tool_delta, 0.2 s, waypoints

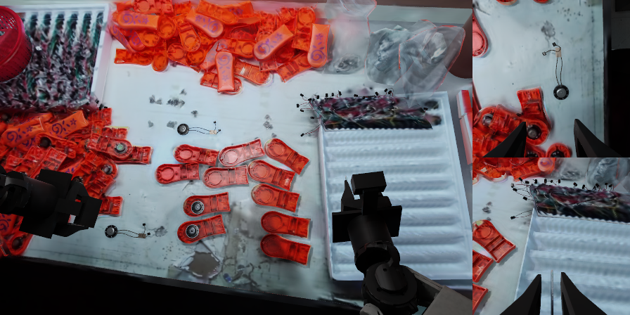R 117 691 151, -7 56 83, 100 -1 9, 17. L -349 664 109, 25 97 -6, -23 0 -97, 42. Camera 782, -12 95 29, 99 12 0

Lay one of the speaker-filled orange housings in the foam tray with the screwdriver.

R499500500499500500501 L500500500500500500501
